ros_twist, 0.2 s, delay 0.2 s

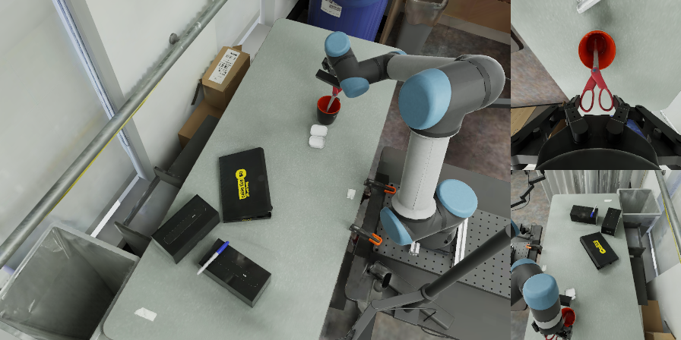R 419 -414 178, -11 -44 -89, 97 -25 1, 67. Camera 355 701 1291, 17 -49 -86, -94 -34 0

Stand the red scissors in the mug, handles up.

twist: {linear: {x: -0.001, y: 0.002, z: -0.010}, angular: {x: 0.00, y: 0.02, z: 0.01}}
gripper: {position: 0.085}
